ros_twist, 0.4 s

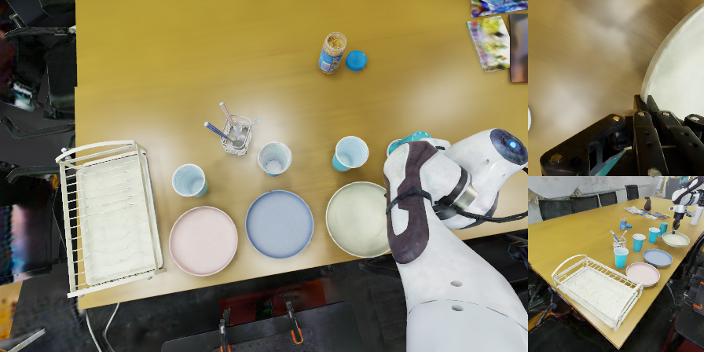R 464 -457 112, -7 14 -99, -44 88 15, 4. Camera 433 -97 864, 22 -3 -98, -22 -98 -2

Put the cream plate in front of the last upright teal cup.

twist: {linear: {x: 0.007, y: -0.011, z: -0.070}, angular: {x: 0.00, y: 0.00, z: -0.01}}
gripper: {position: 0.000}
